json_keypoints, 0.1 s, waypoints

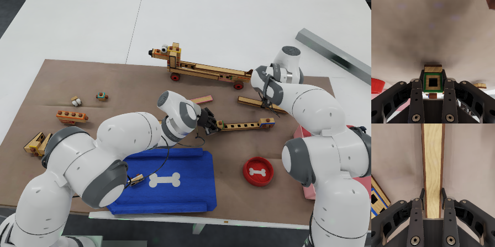R 708 -365 25, 0 1 -100, 98 -20 0, 31. L 560 -136 25, 11 -70 -71, 99 16 0, 32. Camera 0 -1 975, 51 1 -86, 6 -100 2
{"right": {"points": [708.2, -366.3, 145.0, 683.0, -360.2, 25.0, 733.3, -370.6, 24.9]}, "left": {"points": [546.4, -52.0, 109.6, 585.1, -131.6, 24.5, 534.0, -139.8, 24.7]}}

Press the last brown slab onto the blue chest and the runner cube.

{"right": {"points": [697.3, -357.1, 188.9, 687.2, -355.0, 68.9, 706.9, -359.0, 68.9]}, "left": {"points": [547.2, -52.9, 109.9, 568.7, -135.2, 24.6, 548.9, -138.1, 24.8]}}
